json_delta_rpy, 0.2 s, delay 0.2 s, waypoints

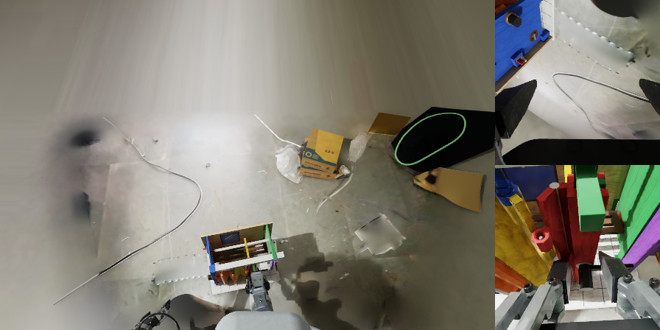R 362 12 144, 76 12 -64, 18 -98 2, 30. L 217 359 211, 68 -16 -72, -35 79 -50, 101. Camera 41 14 1564, 50 2 -87, 1 -100 -2

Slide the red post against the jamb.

{"right": {"position": {"x": 2.4, "y": 1.2, "z": -1.7}, "rotation": {"roll": 0.1, "pitch": 0.0, "yaw": -0.1}, "grip": 0.00}, "left": {"position": {"x": -0.3, "y": 0.5, "z": -0.4}, "rotation": {"roll": -0.3, "pitch": -0.3, "yaw": -0.2}, "grip": 1.00}}
